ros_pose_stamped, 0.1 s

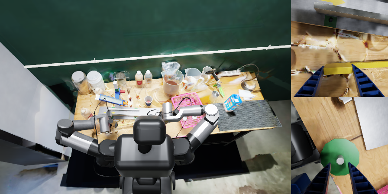R 260 -107 138, 7 19 -98, 94 -33 0, 34. L 289 284 66, 28 0 -96, 16 -99 4, 55. Camera -181 -18 1344, 51 1 -86, -1 -100 -2
right_pose: {position: {x: 0.2595, y: -0.1074, z: 0.1383}, orientation: {x: -0.812, y: -0.575, z: -0.085, w: 0.060}}
right_gripper: {position: 0.0339}
left_pose: {position: {x: 0.2887, y: 0.2845, z: 0.0656}, orientation: {x: 0.987, y: 0.081, z: 0.140, w: 0.011}}
left_gripper: {position: 0.0549}

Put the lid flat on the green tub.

right_pose: {position: {x: 0.2594, y: -0.1075, z: 0.1381}, orientation: {x: -0.812, y: -0.575, z: -0.086, w: 0.059}}
right_gripper: {position: 0.0345}
left_pose: {position: {x: 0.2798, y: 0.2896, z: 0.0481}, orientation: {x: 0.989, y: 0.074, z: 0.128, w: -0.007}}
left_gripper: {position: 0.0386}
